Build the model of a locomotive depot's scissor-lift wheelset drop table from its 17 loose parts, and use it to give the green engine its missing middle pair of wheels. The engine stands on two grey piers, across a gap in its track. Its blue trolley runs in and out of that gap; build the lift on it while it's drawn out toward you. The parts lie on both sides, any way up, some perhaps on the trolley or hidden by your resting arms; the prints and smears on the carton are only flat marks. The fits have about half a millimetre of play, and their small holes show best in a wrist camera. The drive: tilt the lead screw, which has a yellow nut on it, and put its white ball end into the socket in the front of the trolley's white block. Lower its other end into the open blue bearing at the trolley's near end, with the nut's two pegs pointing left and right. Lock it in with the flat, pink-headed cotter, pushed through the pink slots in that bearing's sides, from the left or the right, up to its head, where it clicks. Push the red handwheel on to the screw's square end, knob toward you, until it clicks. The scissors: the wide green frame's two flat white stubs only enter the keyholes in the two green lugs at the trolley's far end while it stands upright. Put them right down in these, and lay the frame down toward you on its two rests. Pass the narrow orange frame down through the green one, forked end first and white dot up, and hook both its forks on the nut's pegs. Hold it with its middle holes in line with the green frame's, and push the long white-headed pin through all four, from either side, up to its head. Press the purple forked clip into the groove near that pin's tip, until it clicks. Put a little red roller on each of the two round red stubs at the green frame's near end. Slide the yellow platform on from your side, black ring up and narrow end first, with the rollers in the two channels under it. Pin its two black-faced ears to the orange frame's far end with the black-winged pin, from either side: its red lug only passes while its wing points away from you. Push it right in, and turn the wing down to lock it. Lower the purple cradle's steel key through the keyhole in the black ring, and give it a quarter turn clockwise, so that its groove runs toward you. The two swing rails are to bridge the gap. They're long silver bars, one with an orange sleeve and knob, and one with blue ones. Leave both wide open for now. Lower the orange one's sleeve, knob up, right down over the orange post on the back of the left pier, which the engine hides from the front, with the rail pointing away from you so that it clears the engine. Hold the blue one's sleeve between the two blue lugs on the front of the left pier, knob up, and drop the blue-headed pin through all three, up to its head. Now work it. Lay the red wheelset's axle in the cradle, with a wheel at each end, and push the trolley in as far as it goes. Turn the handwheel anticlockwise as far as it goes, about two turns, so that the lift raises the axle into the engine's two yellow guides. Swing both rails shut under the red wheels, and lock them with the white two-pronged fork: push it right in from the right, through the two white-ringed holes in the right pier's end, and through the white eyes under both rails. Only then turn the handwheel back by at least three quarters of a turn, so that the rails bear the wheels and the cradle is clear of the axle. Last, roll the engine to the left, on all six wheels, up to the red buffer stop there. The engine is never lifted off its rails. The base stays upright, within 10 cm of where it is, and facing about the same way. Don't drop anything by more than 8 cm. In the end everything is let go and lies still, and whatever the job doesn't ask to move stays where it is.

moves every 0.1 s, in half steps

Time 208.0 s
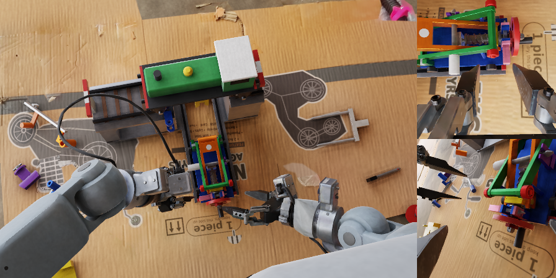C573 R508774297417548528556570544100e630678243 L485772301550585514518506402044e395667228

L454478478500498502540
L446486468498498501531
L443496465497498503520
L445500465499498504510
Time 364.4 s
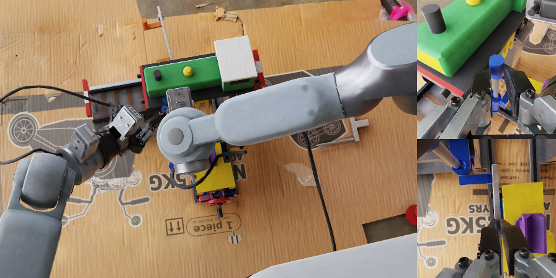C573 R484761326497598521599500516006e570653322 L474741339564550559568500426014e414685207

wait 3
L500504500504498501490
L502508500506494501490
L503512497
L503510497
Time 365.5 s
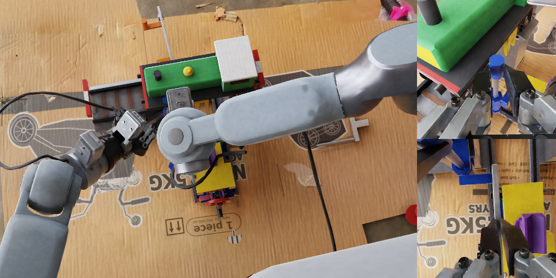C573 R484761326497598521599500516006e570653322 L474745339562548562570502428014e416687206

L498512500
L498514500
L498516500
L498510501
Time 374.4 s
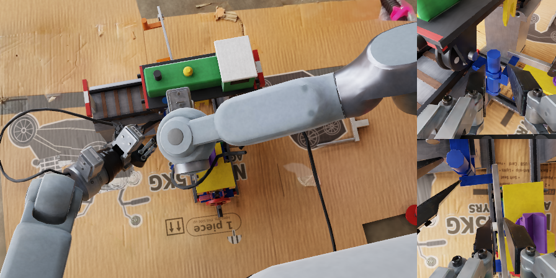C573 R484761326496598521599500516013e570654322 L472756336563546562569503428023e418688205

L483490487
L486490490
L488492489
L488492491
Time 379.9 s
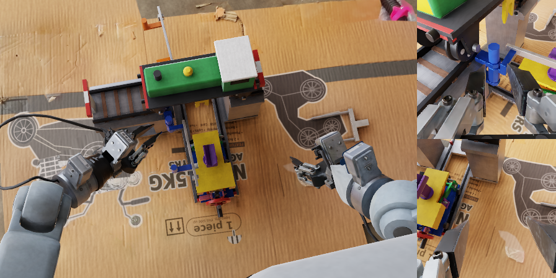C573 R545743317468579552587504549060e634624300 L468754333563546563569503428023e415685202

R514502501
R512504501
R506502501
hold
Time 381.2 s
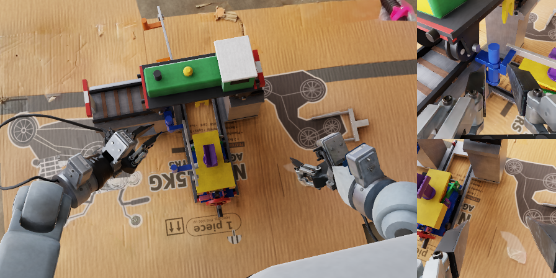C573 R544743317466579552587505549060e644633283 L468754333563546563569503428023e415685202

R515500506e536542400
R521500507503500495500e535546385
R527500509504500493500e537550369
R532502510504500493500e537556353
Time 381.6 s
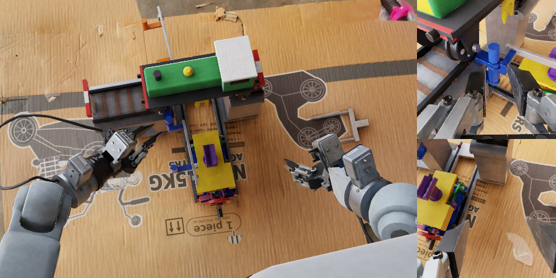C573 R541743316464578551586507550060e646637278 L468754333563546563569503428023e415685202

R538502512504500491500e535560336
R544502513502502490500e533564321
R550504515503502488500e528568305
R554504516503502486500e522574289
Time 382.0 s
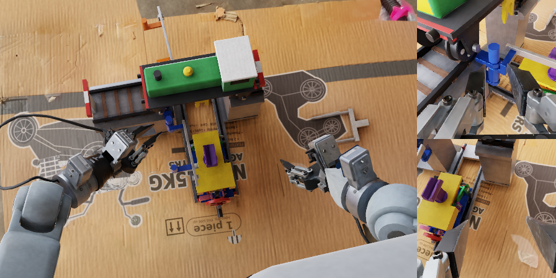C573 R539742315462577551586509550060e647641273 L468754333563546563569503428023e415685202

R558504515503502486500e516580273
R564506516503502486500e509586257
R570506518504504484500e501590242
R578508518504504483500e492592230
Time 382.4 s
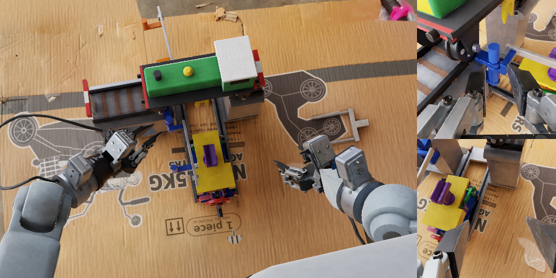C573 R535742315460576551585511552060e647646267 L468754333563546563569503428023e415685202

R586510518502506482500e482596217
R596512520503506480500e471596204
R606516520501508478500e459596195
R620520522502510476500e449596186
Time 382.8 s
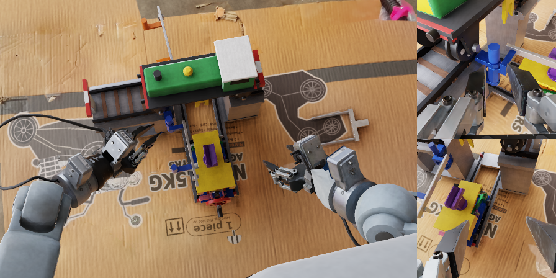C573 R529740315455574550583513555060e646653259 L468754333563546563569503428023e415685202

R635524521501514473500e438590181
R651532522499516471500e444574199
R668538520498518467500e448554221
R683546519497520464500e455536243
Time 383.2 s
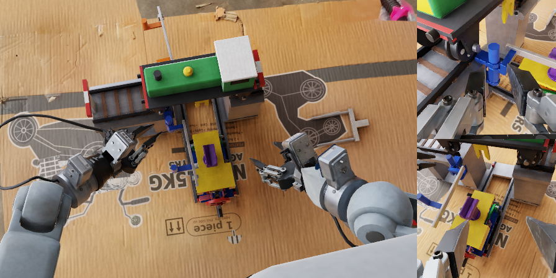C573 R522737316450571551580515558060e643662248 L468754333563546563569503428023e415685202

R690550515495522464500e462520266
R693554511493522461500e470506292
R690556507493520463500e477494321
R682554505493520463500e484482352
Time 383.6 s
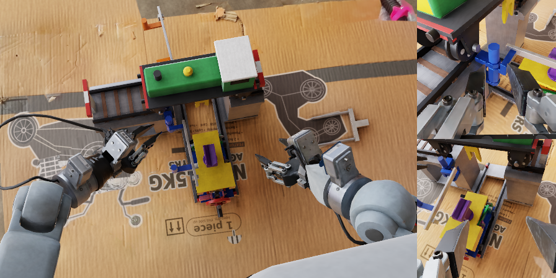C573 R527737318454571552582513555060e640666234 L468754333563546563569503428023e415685202

R667550501492516465500
R647544498493512469500
R608530498498504477500e498478435
R582520500499502481500e492490440
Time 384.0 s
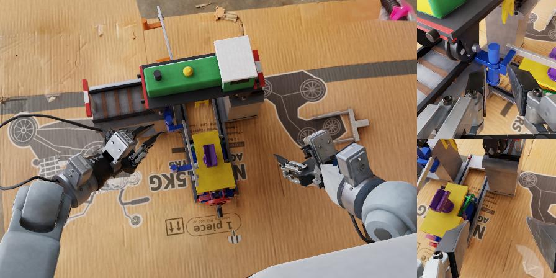C573 R535740318459574553585510551060e638666225 L468754333563546563569503428023e415685202

R587524497497504479500
R589524498498502477500
R586524495497502479500
R562514499498504485500
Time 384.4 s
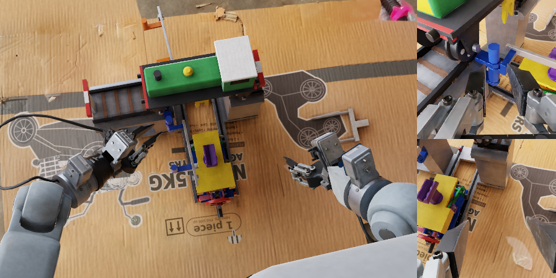C573 R542743317465577552586506550060e638665222 L468754333563546563569503428023e415685202

R542508504499502489500
R525502506
R516502502
R508502500
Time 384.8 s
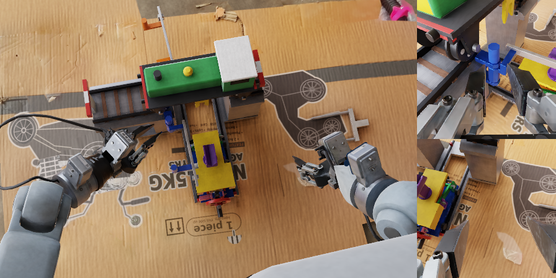C573 R546743317467579552587503550060e639664221 L468754333563546563569503428023e415685202

R504500501
hold
hold
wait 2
R519508490502502500500
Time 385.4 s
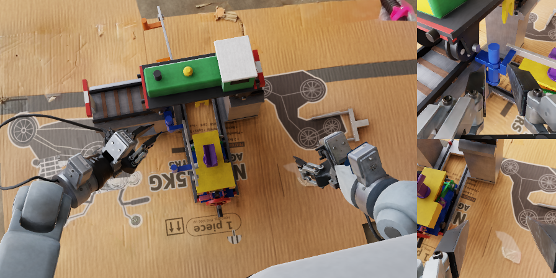C573 R547743317468578553587503550060e639662220 L468754333563546563569503428023e415685202

R537514483503504503500
R557526471504504501500e538430495
R568530468506506500500e538426497
R565532465504506499500
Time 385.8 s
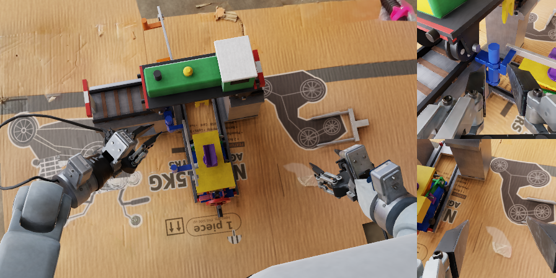C573 R557746313468575558589502546060e645651218 L468754333563546563569503428023e415685202

R563532464502506500500
R566530467504504501500
R570532466504504499500
R571534464504506499500
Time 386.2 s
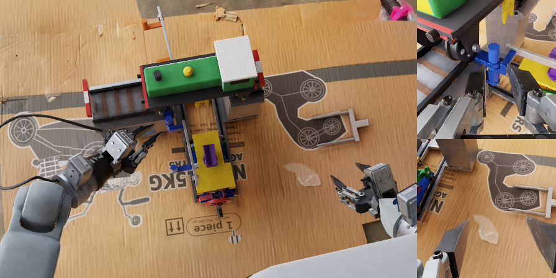C573 R569751308469572562590502543060e647642215 L468754333563546563569503428023e415685202

R568532466504506501500
R568532466504506501500
R570530466504506499500
R571532464504506499500
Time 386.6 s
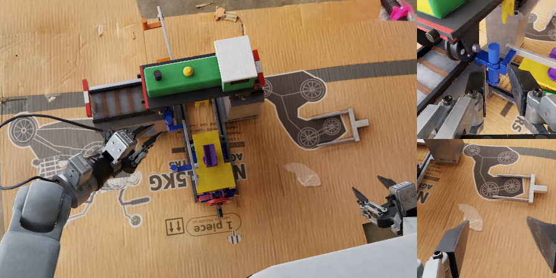C573 R581756302470569566592501540061e647636211 L468754333563546563569503428023e415685202

R570530466504506501500
R571532464504506501500
R572530467506508500500
R570530466504508499500
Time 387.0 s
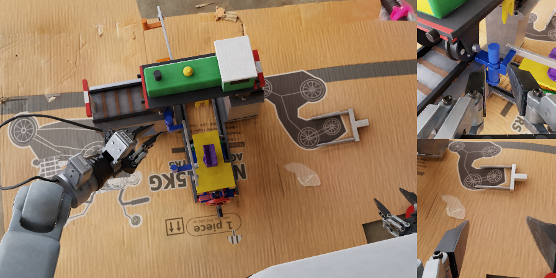C573 R594761296472565571593501536061e646635207 L468754333563546563569503428023e415685202

R568530466504506501500
R568530466504506501500
R571532464504506501500
R568530466506506501500e476520465
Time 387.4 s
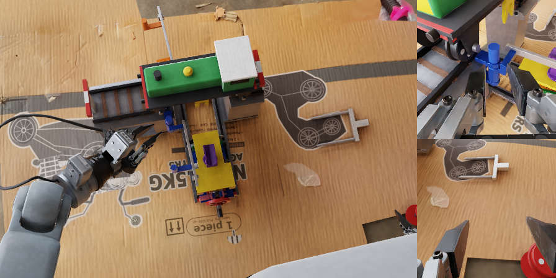C573 R606766290473562574594501533061e644636203 L468754333563546563569503428023e415685202

R568530466506508500500e471524460
R565526471504508499500
R543518484
R534514488502502500500e474520471
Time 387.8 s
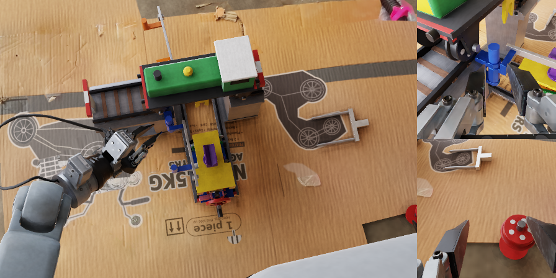C573 R616770285476560577595501530061e640640198 L468754333563546563569503428023e415685202

R530512487504504501500e466524463
R536512486504506499500
R527508490
R520508493e475516477
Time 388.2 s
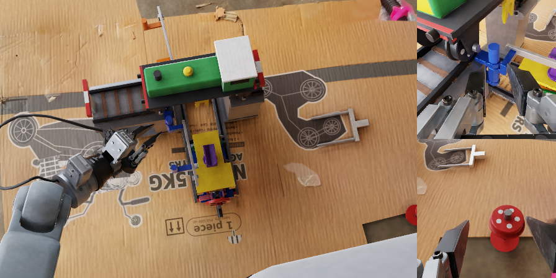C573 R621772283476558578596501528061e636643194 L468754333563546563569503428023e415685202

R517508492e469520469
R520506495502504500500
R519504497
R516504494
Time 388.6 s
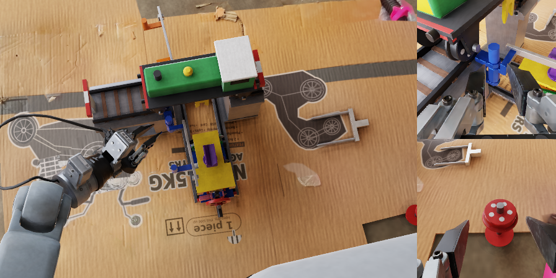C573 R624773282477557579596501527061e632646190 L468754333563546563569503428023e415685202

R514504495502502500500e470518478
R509504498e471518476
R508502500
R504500501
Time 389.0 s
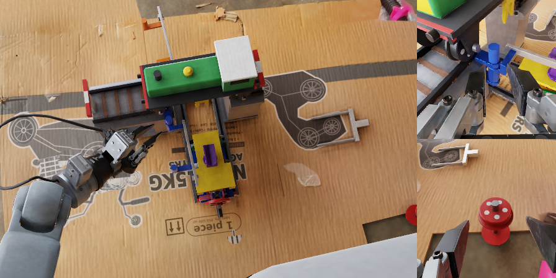C573 R625773281478556579596501526061e628648188 L468754333563546563569503428023e415685202

hold
hold
R497512514500504498500
R494522523499508498500
R489522528500508500500
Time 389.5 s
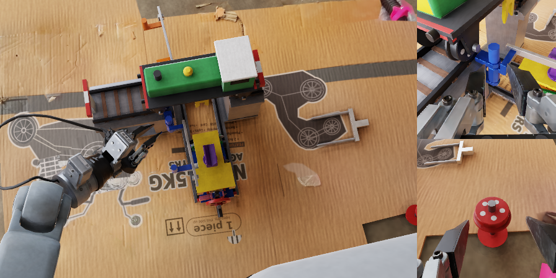C573 R625776284481557580597500523061e627651188 L468754333563546563569503428023e415685202

R489514520e471530491
R492512516e472528489
R502510515500504498500
R502508517
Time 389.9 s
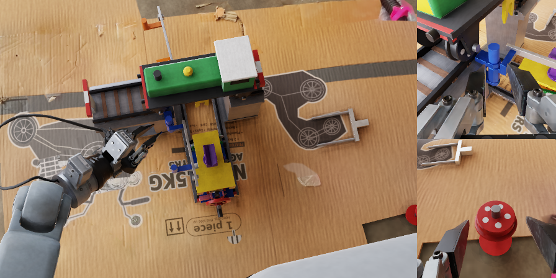C573 R624779288482557580598499522061e623656187 L468754333563546563569503428023e415685202

R497508514
R498506508
R497508505e484514496
R496510507e481518495
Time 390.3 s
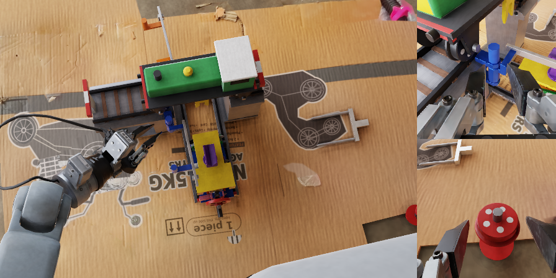C573 R623780289482557580598499522061e622658187 L468754333563546563569503428023e415685202

R500506510
R502502507500502500460
R502502500500502500460
R500500500500500500460
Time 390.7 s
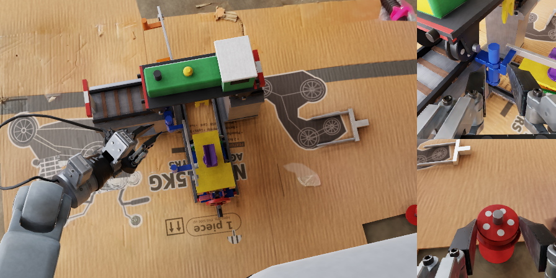C573 R623781290483557580598499521044e620659187 L468754333563546563569503428023e415685202

R500500500500500500460
R500500500500500500460
R500500500500500500460
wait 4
R495480497502498499490
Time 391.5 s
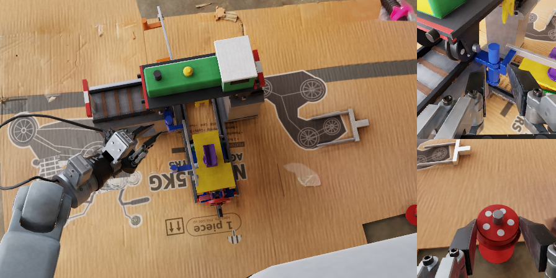C573 R623780290483557580598499521044e620659187 L468754333563546563569503428023e415685202

R487462493503496495490
R461456499511486488490
R436460507517478484490
R453476507511486490490
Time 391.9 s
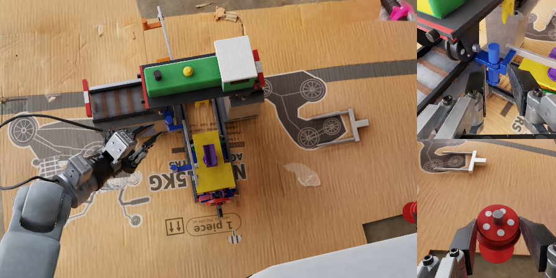C573 R616774290480553582595489530044e619656184 L468754333563546563569503428023e415685202

R451482508513486489490e473512485
R437482513517478482490e465520485
R455486514513486491490
R458484518513486489490
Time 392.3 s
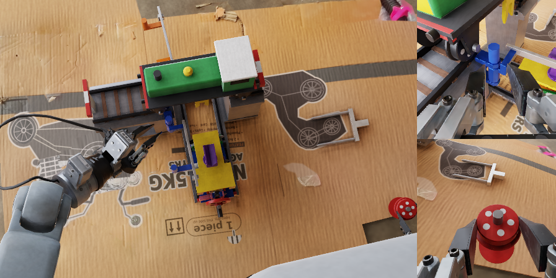C573 R606771291475549584588476541044e615658181 L468754333563546563569503428023e415685202

R440486516517480482490
R453488513513488491490
R451486514513486491490
R440484516517478482490
